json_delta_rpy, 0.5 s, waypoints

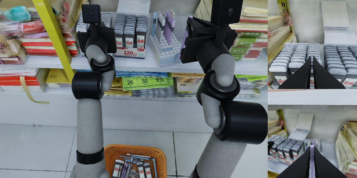R 645 -143 815, 97 25 0, 25 -97 1, 7. L 748 94 719, 100 2 -9, 2 -100 1, 4. Base. Camera 275 -25 1078, 56 2 -83, 4 -100 0

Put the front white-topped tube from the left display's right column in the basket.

{"right": {"position": {"x": 0.1, "y": -0.1, "z": 0.1}, "rotation": {"roll": 0.0, "pitch": -0.1, "yaw": 0.1}, "grip": 0.02}, "left": {"position": {"x": -12.6, "y": -1.5, "z": -2.6}, "rotation": {"roll": 0.1, "pitch": 0.0, "yaw": -0.2}, "grip": 0.21}}
